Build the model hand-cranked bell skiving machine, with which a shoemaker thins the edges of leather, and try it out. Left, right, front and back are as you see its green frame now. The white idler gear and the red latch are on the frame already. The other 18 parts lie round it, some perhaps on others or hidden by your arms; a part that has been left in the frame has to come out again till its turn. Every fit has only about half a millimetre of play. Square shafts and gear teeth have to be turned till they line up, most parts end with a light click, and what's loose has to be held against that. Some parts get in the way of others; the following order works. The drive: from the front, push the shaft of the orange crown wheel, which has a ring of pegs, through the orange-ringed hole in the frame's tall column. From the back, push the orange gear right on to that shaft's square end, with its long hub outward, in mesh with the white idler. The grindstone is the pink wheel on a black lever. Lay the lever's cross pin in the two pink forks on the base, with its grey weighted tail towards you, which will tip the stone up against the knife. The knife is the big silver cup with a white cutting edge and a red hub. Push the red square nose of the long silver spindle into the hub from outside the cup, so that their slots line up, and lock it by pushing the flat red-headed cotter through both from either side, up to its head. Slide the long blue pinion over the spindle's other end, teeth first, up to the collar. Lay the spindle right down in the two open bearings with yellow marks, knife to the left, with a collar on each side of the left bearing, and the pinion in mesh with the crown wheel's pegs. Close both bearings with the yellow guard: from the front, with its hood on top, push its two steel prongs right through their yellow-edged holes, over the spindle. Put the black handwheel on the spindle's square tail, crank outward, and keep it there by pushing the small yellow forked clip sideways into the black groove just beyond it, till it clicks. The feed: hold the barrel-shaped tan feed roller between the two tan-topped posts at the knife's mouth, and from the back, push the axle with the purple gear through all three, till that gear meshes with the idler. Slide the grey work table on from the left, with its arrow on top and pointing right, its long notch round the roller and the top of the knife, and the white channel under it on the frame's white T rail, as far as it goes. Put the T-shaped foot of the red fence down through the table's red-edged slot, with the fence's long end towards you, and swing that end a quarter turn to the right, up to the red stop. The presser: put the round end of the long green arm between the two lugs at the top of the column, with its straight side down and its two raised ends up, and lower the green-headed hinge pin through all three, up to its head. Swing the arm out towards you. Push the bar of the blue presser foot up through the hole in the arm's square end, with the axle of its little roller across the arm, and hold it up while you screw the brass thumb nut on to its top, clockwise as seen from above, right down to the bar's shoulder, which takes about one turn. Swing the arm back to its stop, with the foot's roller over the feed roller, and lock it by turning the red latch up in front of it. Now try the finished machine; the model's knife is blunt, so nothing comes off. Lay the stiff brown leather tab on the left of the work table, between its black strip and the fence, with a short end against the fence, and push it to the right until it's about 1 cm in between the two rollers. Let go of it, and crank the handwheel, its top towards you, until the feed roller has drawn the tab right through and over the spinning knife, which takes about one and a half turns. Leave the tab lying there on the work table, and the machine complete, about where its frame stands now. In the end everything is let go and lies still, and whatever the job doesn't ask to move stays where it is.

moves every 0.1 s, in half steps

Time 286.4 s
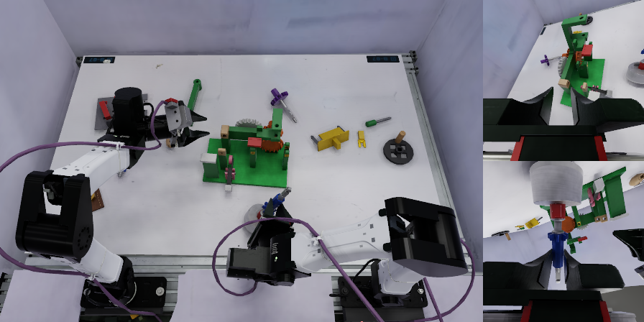C561 R514707337495557582410461521021 L476692384594521528520533408034

R490456522506510575490 L503482495501506494500
R490452522508510576490 L503486495498506495500
R488448521508510576490 L501490494498504495500
R488444521510510577490 L500492496
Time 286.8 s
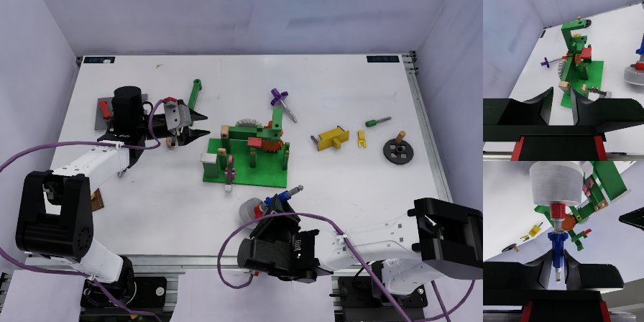C561 R516706339483553583424439524021 L476690384595519526519533407034

R490442522510510577490 L499494497
R492440523512510578490
R492436523511510579490
R492434523512510580490
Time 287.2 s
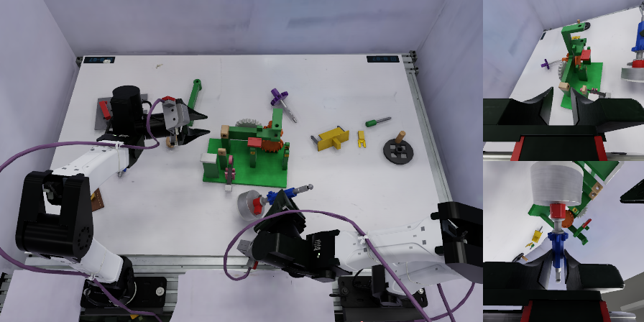C561 R519704341474546585443422525021 L477689383595518525519532407034

R492432523511510582490
R491432525513508583490
R492432527513508583490
R486436533516506582490
